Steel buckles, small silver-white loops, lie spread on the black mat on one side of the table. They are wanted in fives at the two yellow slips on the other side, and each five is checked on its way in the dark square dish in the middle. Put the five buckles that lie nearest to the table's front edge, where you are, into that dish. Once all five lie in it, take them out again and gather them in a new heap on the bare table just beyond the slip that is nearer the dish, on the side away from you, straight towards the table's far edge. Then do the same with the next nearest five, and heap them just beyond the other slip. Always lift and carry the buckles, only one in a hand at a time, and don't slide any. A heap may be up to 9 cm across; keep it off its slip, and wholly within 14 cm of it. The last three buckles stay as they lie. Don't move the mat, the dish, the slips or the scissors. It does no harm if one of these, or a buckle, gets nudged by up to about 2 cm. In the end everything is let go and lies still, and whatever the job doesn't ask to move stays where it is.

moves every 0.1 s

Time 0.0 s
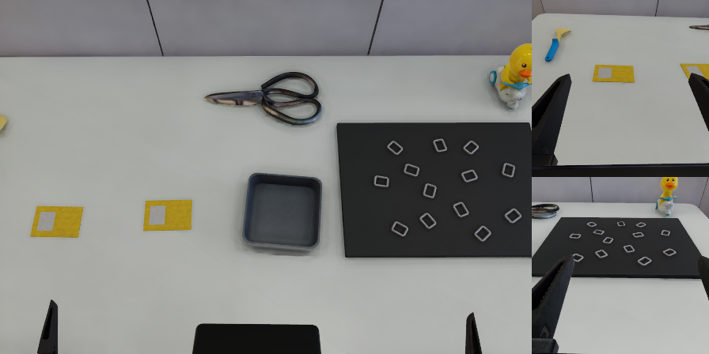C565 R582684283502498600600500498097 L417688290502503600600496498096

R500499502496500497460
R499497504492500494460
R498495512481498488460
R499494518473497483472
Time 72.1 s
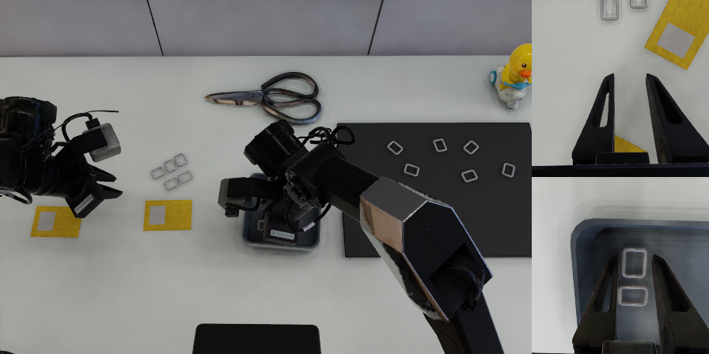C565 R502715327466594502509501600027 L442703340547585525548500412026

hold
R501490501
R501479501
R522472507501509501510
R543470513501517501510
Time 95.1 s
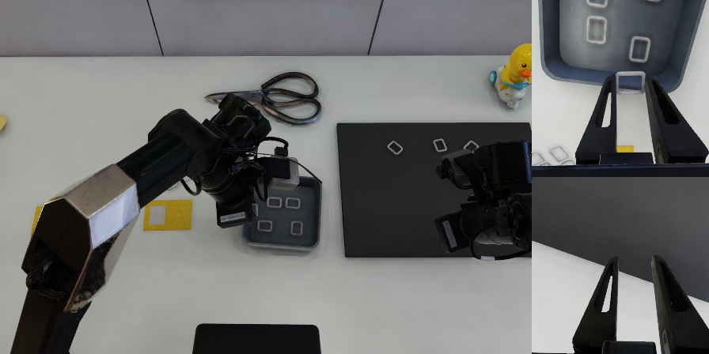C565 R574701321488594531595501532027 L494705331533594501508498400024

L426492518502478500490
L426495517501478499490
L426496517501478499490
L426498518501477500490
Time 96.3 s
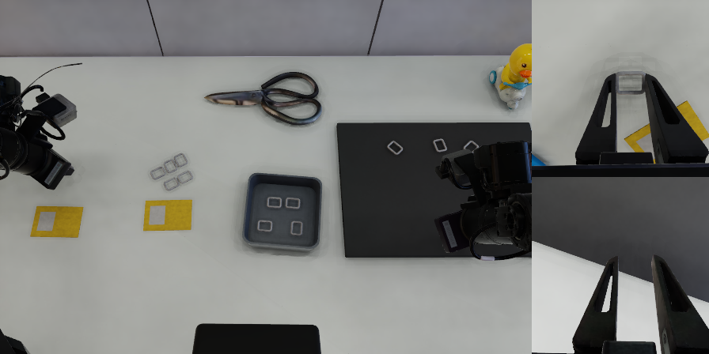C565 R574701321488594531595501532027 L415711352521594528580500440024

L486522502499496500490
L498515499499499500514
L500507499499500500508
L500502501500500500506
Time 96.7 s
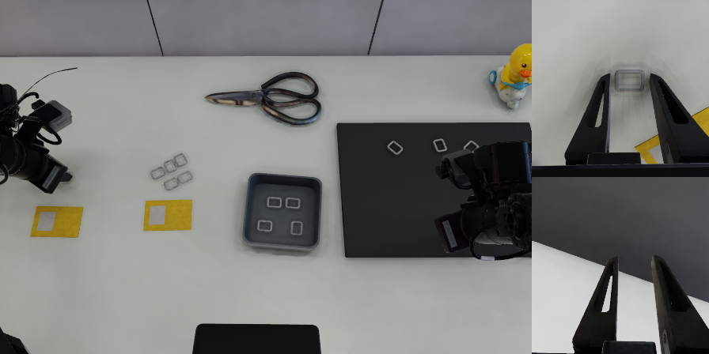C565 R574701321488594531595501532027 L413715352520594527581499442032

L499501501
hold
hold
L503491500500501500500
L507482499500502500500
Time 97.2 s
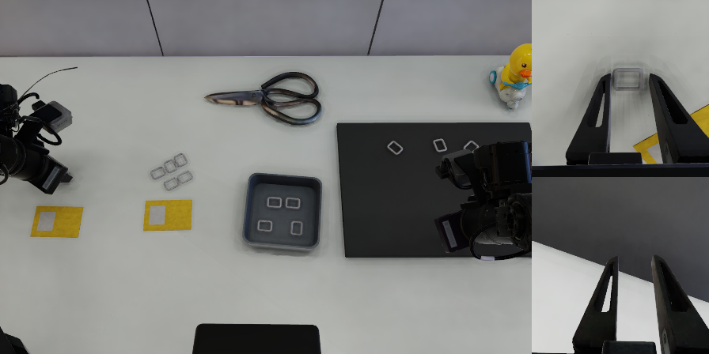C565 R574701321488594531595501532027 L414715352521595525581498441032

L531477492501510500500
L554476487502518500500
L571479481501524500500
L574482480501525500500
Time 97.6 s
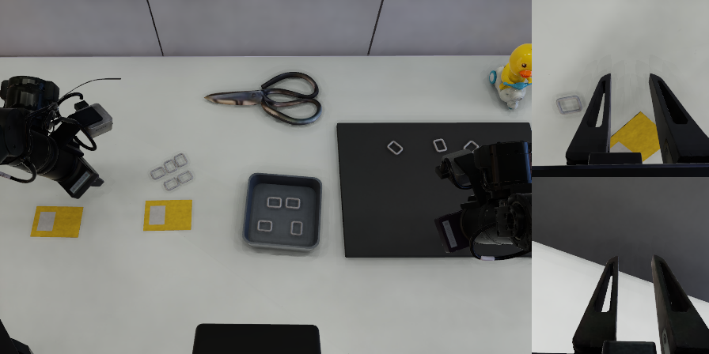C565 R574701321488594531595501532027 L434708346526595520565498424032

L575486480501525500500
L575488480501525500500
L575491479501525500500
L575493479501525500500
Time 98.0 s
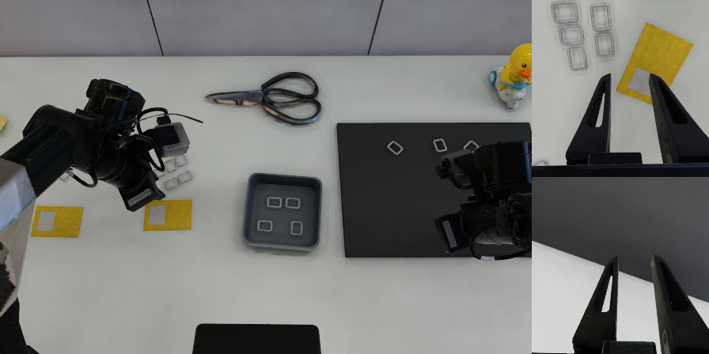C565 R574701321488594531595501532027 L462703338531594512537500407032

L575498479499525500500
L575500479499525500500
L573505480499524500500
L571508481499523500500
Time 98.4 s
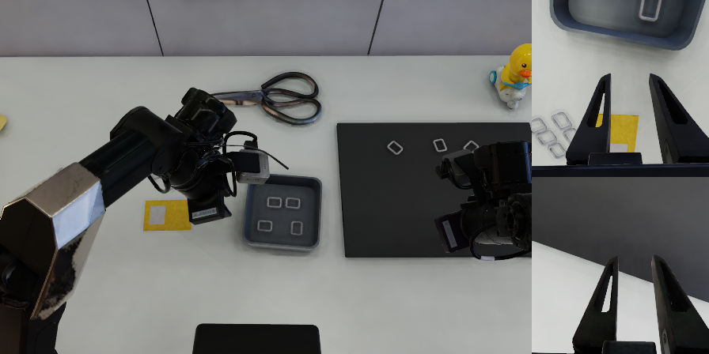C565 R574701321488594531595501532027 L490703330534594501505500400032

L552512486499517501500
L534515491499511501500
L514510496499505500500
L504505499
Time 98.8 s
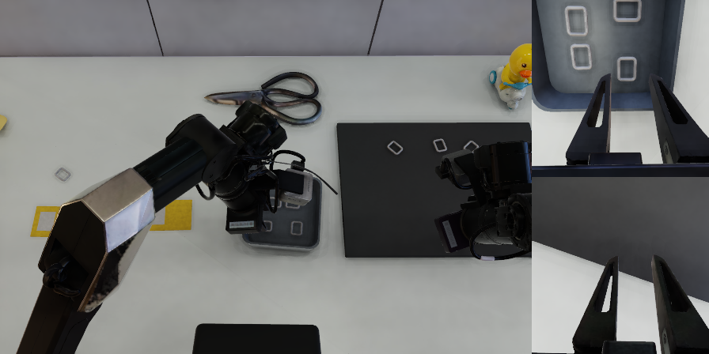C565 R574701321488594531595501532027 L502707326533594496491498400032

hold
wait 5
L500515500
L499532501
L497529498
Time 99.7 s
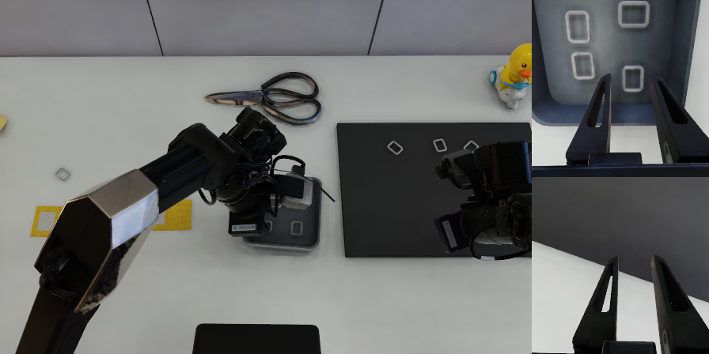C565 R574701321488594531595501532027 L502713327534594497490500400032

L496518498
L498507500500499501468
L499503500500499501468
L499501500500500501482
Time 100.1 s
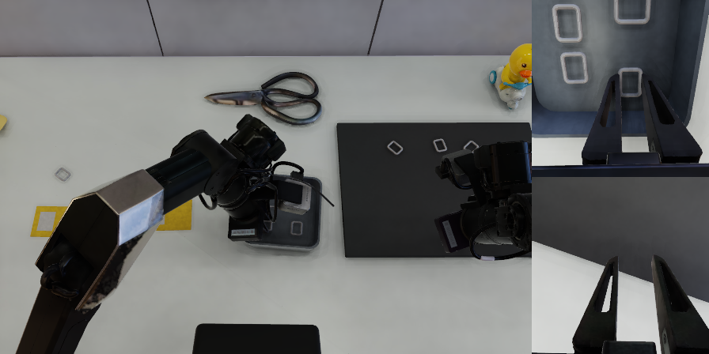C565 R574701321488594531595501532027 L502715327534594496490500400018

L499501500500500501482
L499502500500499501482
L498481500
L498460500
L501466502
L501486502
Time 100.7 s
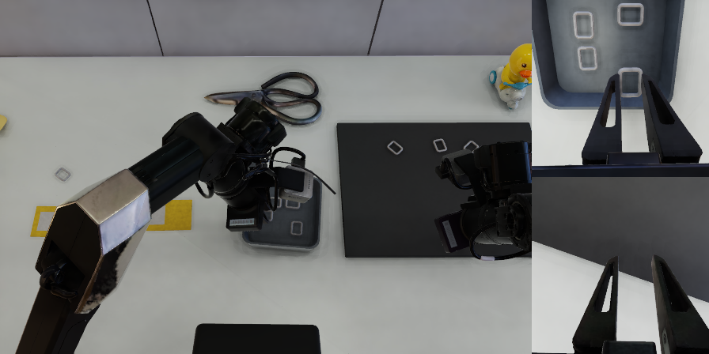C565 R574701321488594531595501532027 L502704327535594498491501400018

hold
L498504500
L499504500
L499504499
L498503499
L498503500
L499503500
L499503500
L498503500
L498503499
L499503499
L491500501499498501490
L482497503499495501490
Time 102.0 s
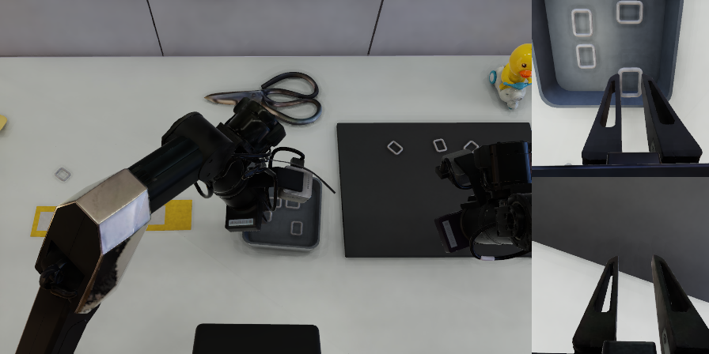C565 R574701321488594531595501532027 L501705327534594497492500400018

L462495508499488501490
L446493511500482500490
L433494513501478500490
L429495513501478500490
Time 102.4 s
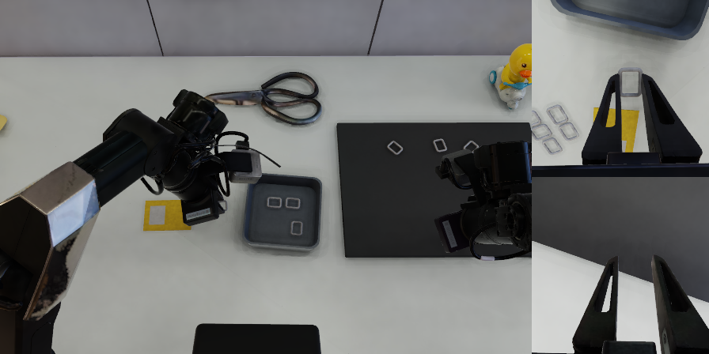C565 R574701321488594531595501532027 L481704332534594504515499401018

L428497513501478500490
L428500513500477500490
L428502512500477500490
L428503513500477500490
